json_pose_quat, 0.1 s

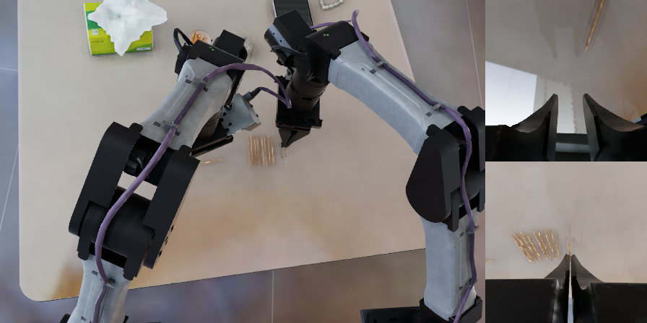R 351 -56 33, -2 -1 -100, -14 -99 1, 1. L 314 152 46, -5 2 -100, -92 -40 4, 28. Camera 0 203 859, 34 -19 -92, -7 -98 18
{"right": {"position": [0.351, -0.056, 0.033], "rotation": [0.005, 0.997, -0.072, -0.009], "gripper": 0.001}, "left": {"position": [0.314, 0.152, 0.046], "rotation": [0.004, 0.835, -0.550, -0.028], "gripper": 0.028}}

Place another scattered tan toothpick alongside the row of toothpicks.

{"right": {"position": [0.348, -0.046, 0.038], "rotation": [0.003, 1.000, -0.015, -0.002], "gripper": 0.000}, "left": {"position": [0.315, 0.165, 0.053], "rotation": [0.000, 0.794, -0.607, -0.009]}}
